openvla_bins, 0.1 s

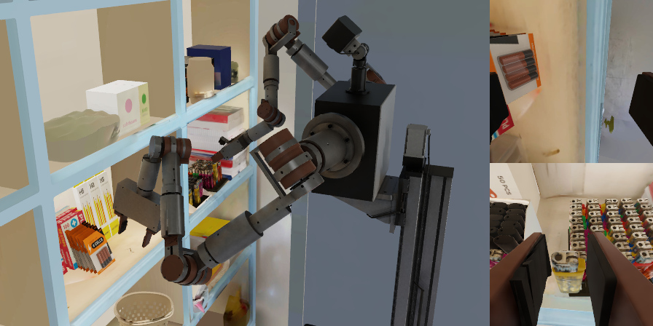R -104 -21 2063, -77 46 43, 30 -33 90, 22. L -304 199 1526, -27 85 45, 87 42 -26, 72. Camera 830, 0 -94 -34

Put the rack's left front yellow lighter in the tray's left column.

125 133 114 127 129 128 53 128 128 128 128 128 128 254
